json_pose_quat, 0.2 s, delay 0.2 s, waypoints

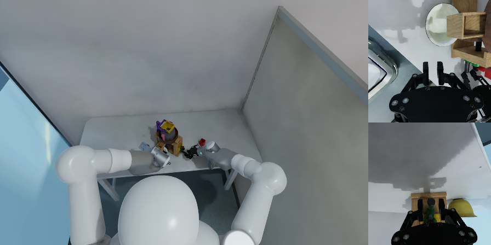R 568 -104 44, 35 54 -77, -84 54 0, 26. L 486 55 135, 45 7 -89, 76 -55 35, 13. Camera -57 -51 1142, 63 -3 -78, -3 -100 1
{"right": {"position": [0.568, -0.104, 0.044], "rotation": [0.302, -0.449, 0.825, 0.161], "gripper": 0.026}, "left": {"position": [0.486, 0.055, 0.135], "rotation": [0.083, 0.851, 0.469, 0.221], "gripper": 0.013}}

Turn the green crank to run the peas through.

{"right": {"position": [0.572, -0.099, 0.036], "rotation": [0.301, -0.446, 0.827, 0.163], "gripper": 0.025}, "left": {"position": [0.486, 0.055, 0.136], "rotation": [0.085, 0.849, 0.471, 0.223], "gripper": 0.012}}
